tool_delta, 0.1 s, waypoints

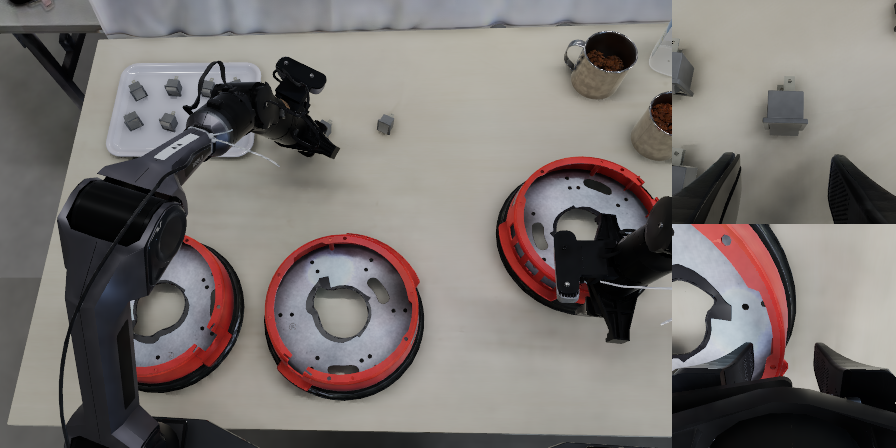R 288 779 216, -13 99 -1, -10 -2 -100, 50. L -98 805 497, 26 90 36, 81 0 -58, 45. Camera 853, -6 92 39, 100 7 0

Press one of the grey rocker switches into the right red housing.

R499496478501501500501 L505499500501502500499
